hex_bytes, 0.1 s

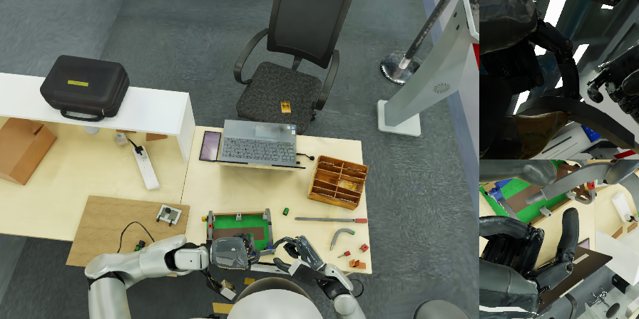R 116 964 186, -93 35 6, -7 -34 94, 24, tips 27 110 125, 18 141 135, 2 107 74, -19 110 78, -39 109 74. L 57 964 191, 65 56 52, -73 66 19, 12, tips 56 -118 110, 55 -138 127, 28 -105 68, 7 -114 72, -12 -119 68. Camera 1320, 1 89 46, 100 -1 0

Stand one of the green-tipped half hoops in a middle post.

8018017DE800800800AEE800800800800800800800800800800800800800800800800800800800800800FFF800800800800800800800800800800800800800800800
